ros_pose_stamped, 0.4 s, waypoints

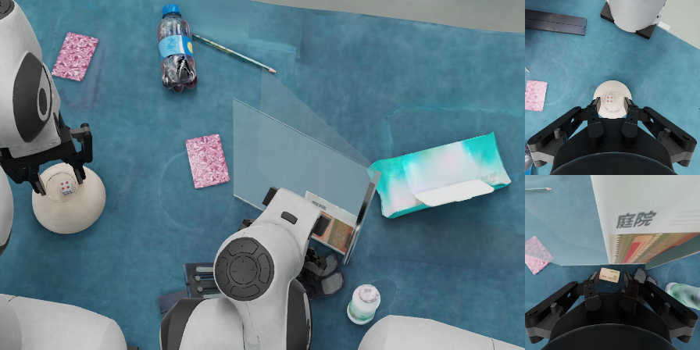R 230 -48 29, 37 -16 -92, -44 -90 -1, 52. L 285 305 83, -28 -9 -95, -41 91 3, 48. Camera -113 -34 1219, 35 3 -93, 8 -100 0
right_pose: {position: {x: 0.2298, y: -0.0480, z: 0.0288}, orientation: {x: 0.953, y: -0.220, z: 0.202, w: 0.039}}
right_gripper: {position: 0.0519}
left_pose: {position: {x: 0.2852, y: 0.3047, z: 0.0830}, orientation: {x: 0.209, y: -0.966, z: 0.015, w: 0.150}}
left_gripper: {position: 0.0480}

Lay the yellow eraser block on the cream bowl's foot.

right_pose: {position: {x: 0.2359, y: -0.0458, z: 0.0222}, orientation: {x: 0.952, y: -0.222, z: 0.205, w: 0.048}}
right_gripper: {position: 0.0518}
left_pose: {position: {x: 0.2824, y: 0.2984, z: 0.0808}, orientation: {x: 0.197, y: -0.969, z: 0.030, w: 0.146}}
left_gripper: {position: 0.0476}
